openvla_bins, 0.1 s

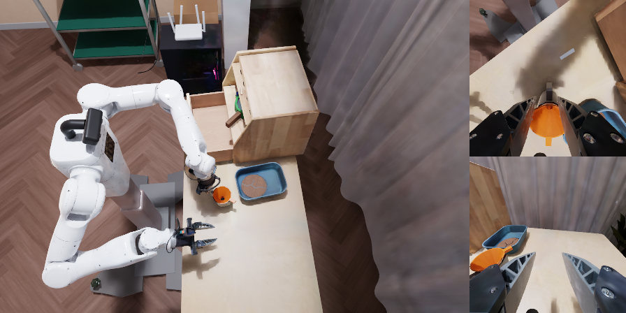R -93 318 1238, 90 -4 43, 25 87 -44, 45. L -114 146 1405, 7 49 87, 47 -78 41, 35. Camera 1431, 1 -46 -89

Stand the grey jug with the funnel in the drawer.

128 128 128 128 128 128 136 128 128 128 129 129 128 106
